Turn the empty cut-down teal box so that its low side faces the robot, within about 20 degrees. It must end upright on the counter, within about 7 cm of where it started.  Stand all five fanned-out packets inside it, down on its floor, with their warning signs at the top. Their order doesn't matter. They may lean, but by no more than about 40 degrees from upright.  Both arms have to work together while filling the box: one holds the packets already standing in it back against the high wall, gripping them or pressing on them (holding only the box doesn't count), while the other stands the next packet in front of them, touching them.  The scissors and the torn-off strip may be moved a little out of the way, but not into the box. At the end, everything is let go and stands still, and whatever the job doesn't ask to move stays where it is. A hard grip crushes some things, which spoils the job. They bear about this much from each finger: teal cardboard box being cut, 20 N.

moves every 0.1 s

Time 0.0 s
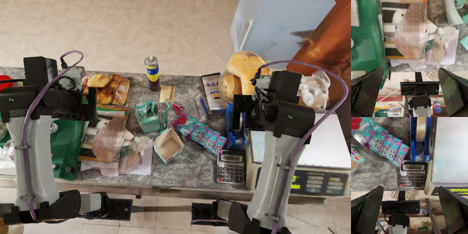C565 R562647315503586550600499494087 L426650322501589545600503492087

R477507503497493499492
R455514507495485499492
R439524509492479498486
R440529510492480497491
R445535512492482496487
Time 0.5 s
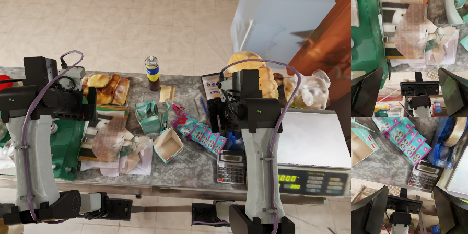C565 R541654316491590542598500522070 L426650322501589545600503492087

R448538513493482496491
R450541514493482496486
R450542514494482496491
R448551515495481496487
R446559515495480497491
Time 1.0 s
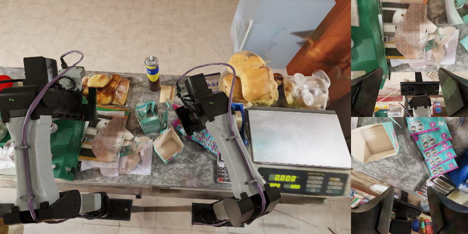C565 R519672318484595526588501548050 L426650322501589545600503492087

R453562514495479497486
R460560515495477498491
R475547512498484499495
R486535508500490501500
R493518504502494501500
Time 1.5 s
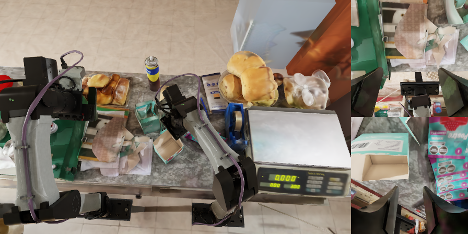C565 R508692321484597517577501564039 L426650322501589545600503492087

R495508503502496502500
R495502502501497502500
R496502500
R497502498
R498502497
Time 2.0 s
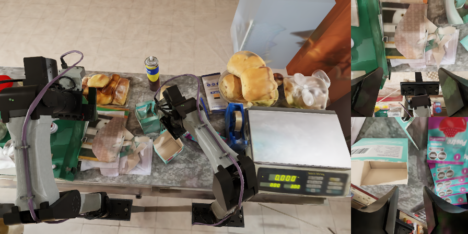C565 R507693323483597518576501565039 L426650322501589545600503492087

R498502497
R499502497
R499501498
R500501498
hold
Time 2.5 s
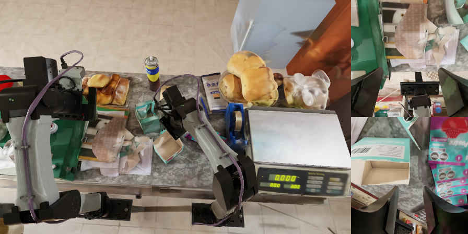C565 R507693322482597517575502566039 L426650322501589545600503492087

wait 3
R500509498500500499490
R499519496500500499490
R499524498500501500490
R499521503
R498516508504502501495
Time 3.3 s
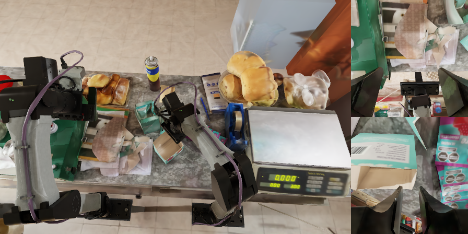C565 R507701319483598514574503567025 L426650322501589545600503492087

R498516508504501501500
R498510508503501501500
R498505507503501501500
R498501507502502501482
R499501505501502500482
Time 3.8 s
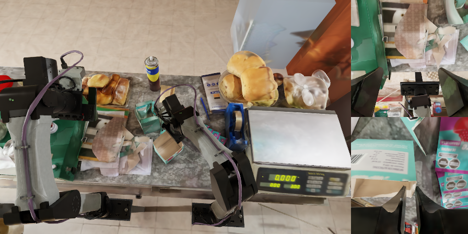C565 R507704320482597516574502567008 L426650322501589545600503492087

R500501504501502500492
R500501504
R500501504
R500501503
R500501503
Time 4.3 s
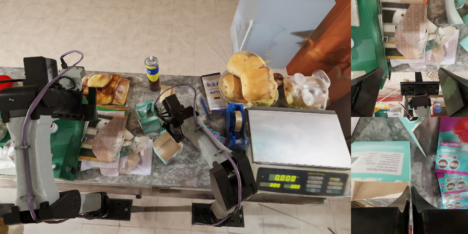C565 R507704320482597516574502567002 L426650322501589545600503492087

R501500502
R501500502
hold
hold
hold
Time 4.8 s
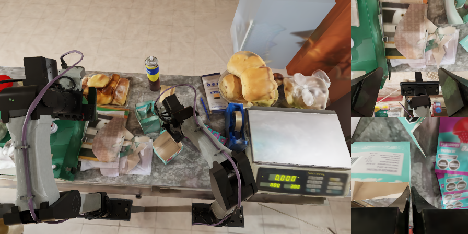C565 R506704320482597517575502566002 L426650322501589545600503492087

hold
R501500495500507500500
R502499489500515500500
R504499480500525499500
R505497471500532499500
R504491467501538499500
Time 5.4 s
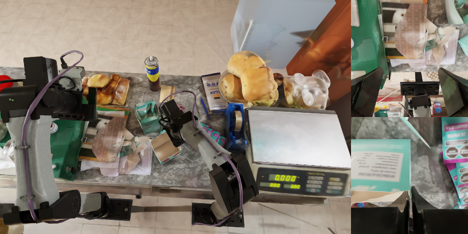C565 R507708315488598517588503548002 L426650322501589545600503492087

R502486468504542500500
R501487469504544500500
R501489468503544500500
R502491471502540499500
R504492472501536498500
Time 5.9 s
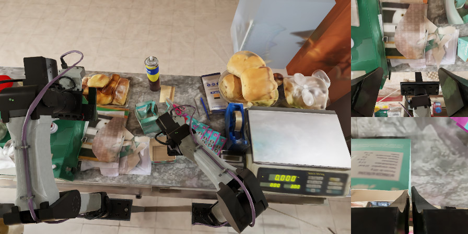C565 R504706305497597524600503502002 L426650322501589545600503492087

R507492479501525498500
R509492485500516498500
R511492490500509497520
R510492492500504497520
R510492492500502497513
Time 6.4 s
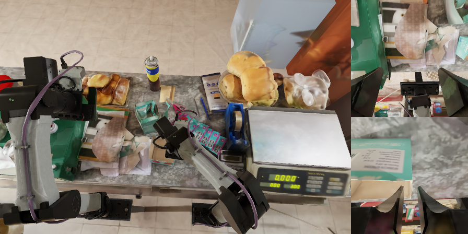C565 R504706302501597524599503484022 L426650322501589545600503492087

R510492492500501497500
R508493493
R506496495
R504499496
R502501498
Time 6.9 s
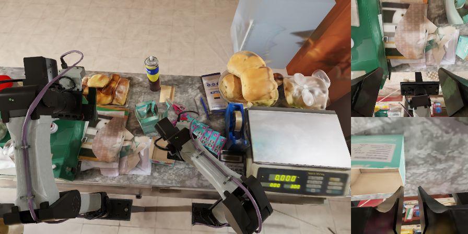C565 R506704301503597524599501483022 L426650322501589545600503492087

hold
hold
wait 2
R499487500
R499474501
R502456503
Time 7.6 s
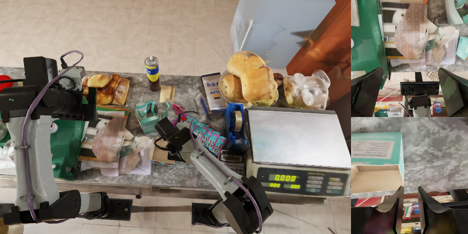C565 R507701300504597523599499483022 L426650322501589545600503492087

R505443507
R507456517503494501500
R509476526503487500500
R509493544502482499505
R505499560502479499505
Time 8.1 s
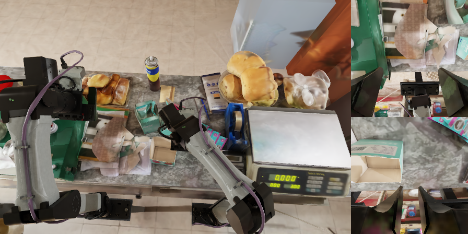C565 R510689308502596528600500492025 L426650322501589545600503492087

R499503569504475501505
R495506570506471503500
R492510567508467505500
R490514569509464505500
R490523569510463506506
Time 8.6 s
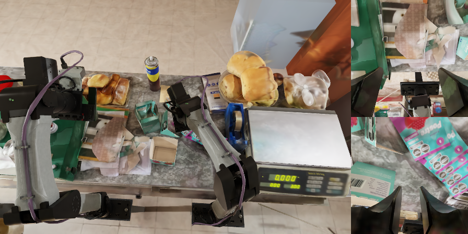C565 R512694330495595530597498523029 L426650322501589545600503492087

R490530570511463506506
R490536571512462506506
R489539573513462507500
R487525558512471507500
R487510541510481507500
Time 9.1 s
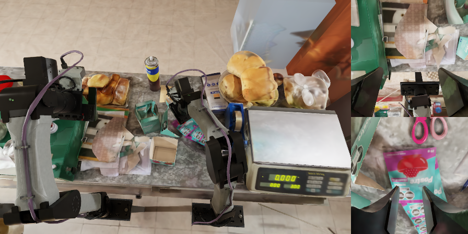C565 R513709346483594529583498556036 L426650322501589545600503492087

R487497528509488507500
R488493524508493507500
R488495521506495506500
R489496519506496506500
R492498516504498505500
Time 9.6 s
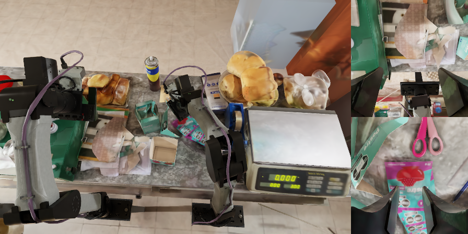C565 R510707351476591533578497563036 L426650322501589545600503492087

R496503509502499503500
R499504504
R500503502
hold
hold
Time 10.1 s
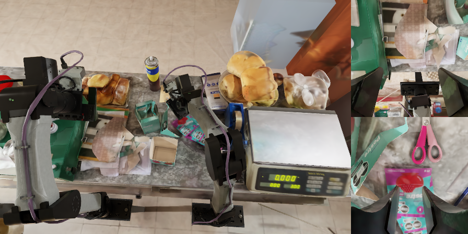C565 R510708353474590534577498563036 L426650322501589545600503492087

hold
hold
R493505503499500500487
R484510507499500500487
R480515508499500500480
R479518506499500500488
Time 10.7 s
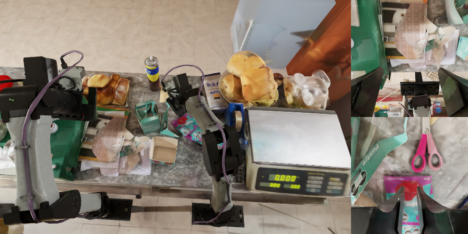C565 R507712356474591533577499564016 L426650322501589545600503492087

R480518504500500500489
R484517505501501500495
R489513504
R494510503
R496506501
